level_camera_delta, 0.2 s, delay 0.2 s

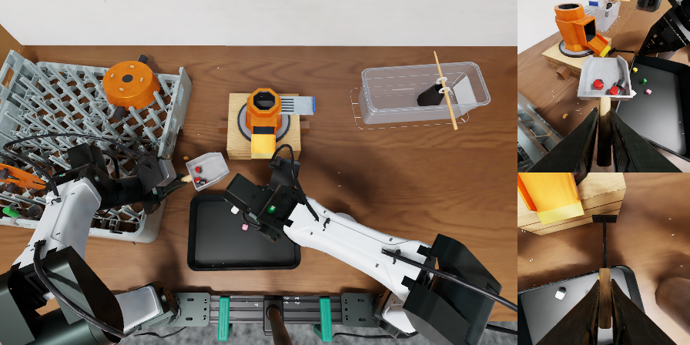R 41 706 186, 9 89 44, 97 2 -24, 14. L -181 666 213, 76 54 35, 41 1 -91, 14. Camera 789, 0 94 33, 100 0 0

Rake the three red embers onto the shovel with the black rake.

R500503500500500499486 L500501499499500500486
